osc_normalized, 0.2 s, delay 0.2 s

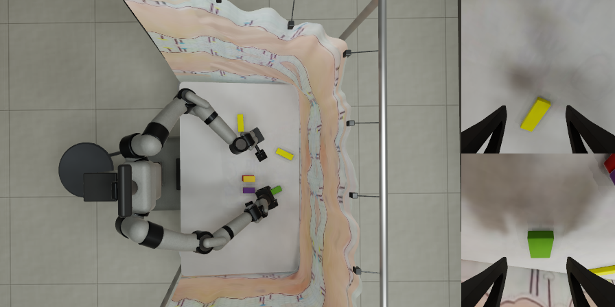R 556 -70 43, 44 21 -87, -44 90 0, 59. L 449 195 107, 0 0 -100, -86 -50 0, 59. Camera 373 119 1991, -1 1 -100, 100 0 -1

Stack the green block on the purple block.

[0.024, 0.012, -0.045, 0.010, -0.008, 0.008, -0.33, 0.000, 0.000, 0.000, 0.000, 0.000, 0.000, -0.32]
